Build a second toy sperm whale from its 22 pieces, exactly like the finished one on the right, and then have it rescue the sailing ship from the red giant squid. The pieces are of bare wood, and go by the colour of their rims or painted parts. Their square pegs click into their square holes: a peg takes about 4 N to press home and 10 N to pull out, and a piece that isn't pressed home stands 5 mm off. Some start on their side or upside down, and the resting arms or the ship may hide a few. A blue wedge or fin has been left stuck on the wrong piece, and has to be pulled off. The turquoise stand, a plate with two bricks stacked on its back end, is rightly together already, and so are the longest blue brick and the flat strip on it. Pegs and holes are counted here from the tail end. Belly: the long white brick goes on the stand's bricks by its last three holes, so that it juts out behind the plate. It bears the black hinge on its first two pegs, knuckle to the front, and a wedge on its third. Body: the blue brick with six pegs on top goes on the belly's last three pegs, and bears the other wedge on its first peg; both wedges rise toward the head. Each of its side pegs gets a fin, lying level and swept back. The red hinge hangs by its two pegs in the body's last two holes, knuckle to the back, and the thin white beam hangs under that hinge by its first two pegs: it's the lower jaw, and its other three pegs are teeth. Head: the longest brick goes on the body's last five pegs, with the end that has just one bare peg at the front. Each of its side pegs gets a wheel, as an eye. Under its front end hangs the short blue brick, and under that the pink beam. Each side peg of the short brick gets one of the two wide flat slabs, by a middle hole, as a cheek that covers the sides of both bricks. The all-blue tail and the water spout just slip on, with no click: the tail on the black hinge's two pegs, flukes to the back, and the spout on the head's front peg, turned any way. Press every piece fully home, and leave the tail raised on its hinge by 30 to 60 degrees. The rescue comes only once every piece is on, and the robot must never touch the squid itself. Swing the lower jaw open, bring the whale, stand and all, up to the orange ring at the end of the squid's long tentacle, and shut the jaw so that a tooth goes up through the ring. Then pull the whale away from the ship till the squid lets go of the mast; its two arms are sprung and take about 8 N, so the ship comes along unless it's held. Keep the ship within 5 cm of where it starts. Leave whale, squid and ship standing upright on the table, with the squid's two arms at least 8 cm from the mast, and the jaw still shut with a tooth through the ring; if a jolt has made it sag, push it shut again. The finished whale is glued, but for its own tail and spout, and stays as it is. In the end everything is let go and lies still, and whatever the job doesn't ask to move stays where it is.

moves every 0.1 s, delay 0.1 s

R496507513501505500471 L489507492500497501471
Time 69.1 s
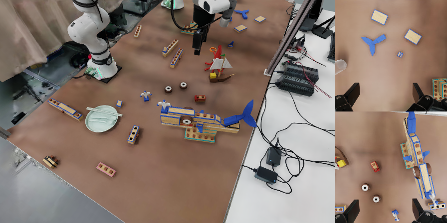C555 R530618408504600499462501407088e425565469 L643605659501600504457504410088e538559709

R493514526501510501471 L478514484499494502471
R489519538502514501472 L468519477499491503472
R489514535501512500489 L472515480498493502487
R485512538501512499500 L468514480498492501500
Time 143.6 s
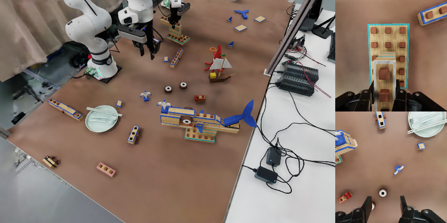C555 R472640425500600500412500547051e380556502 L508695582502600502441502419032e511565682

L487512493500484502490
L491515496500490503490
L493515496500493503490
L494512495499494503490
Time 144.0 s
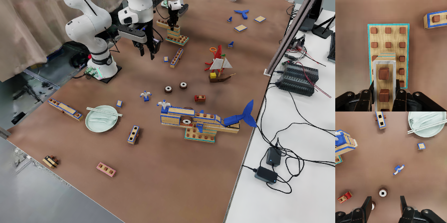C555 R472640425500600500412500547051e380556502 L506699581502600504452504412032e510567679

L495510495498496502490
L495509495498497502490
L495509496498498502490
L495509496498498502490
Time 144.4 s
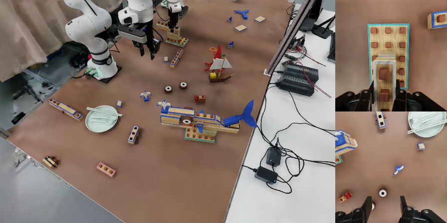C555 R472640425500600500412500547051e380556502 L506702581502600504453504412032e509568677

L495507496498498502490
L495504496498498502490
L495502496498499503490
L495502496498499503490
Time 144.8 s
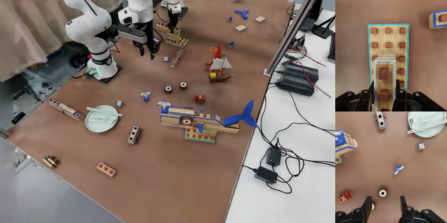C555 R472640425500600500412500547051e380556502 L506703581502600504454504411032e509568676

L495502496498499503490
L496502496498499502490
L497501497
L498501499
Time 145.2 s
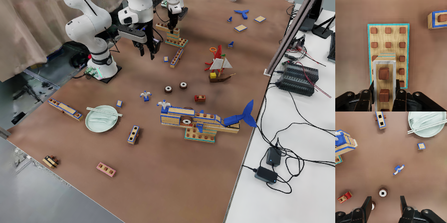C555 R472640425500600500412500547051e380556502 L505703580501600502455502411032e509569676

hold
hold
hold
hold
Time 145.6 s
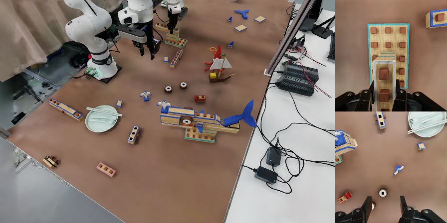C555 R472640425500600500412500547051e380556502 L505703579500600502455502411032e508569676

hold
hold
hold
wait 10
R506506513500499500508 L500500502500500500520
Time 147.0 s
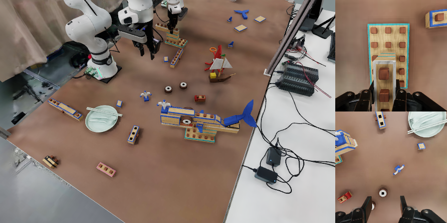C555 R472640425500600500412500547051e380556502 L505703579500600502454502411032e508569676

R511513525500499500508 L500500501500500500520
R516519537500499500508 L500500501500500500520
R514518534 L500500501500500500514
R515520537 L500485499
